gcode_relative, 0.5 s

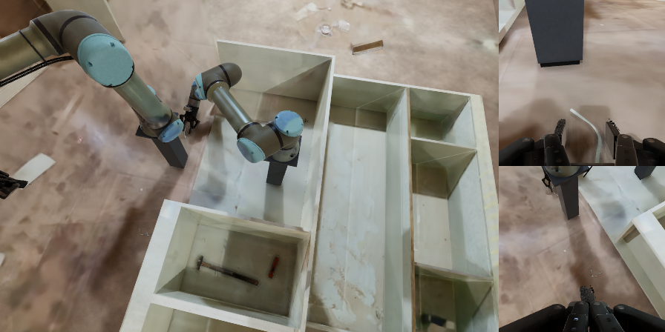R 465 -477 790, -23 13 -97, 50 87 0, 0. L -212 -324 19, 81 -15 -57, -18 -98 0, 46. Camera 574 270 1586, -37 -8 -93, -21 98 0

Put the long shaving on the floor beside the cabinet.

T2 G91 G1 X2.3 Y28.3 Z59.7 A0.0 B0.0 C0.0 S46.8
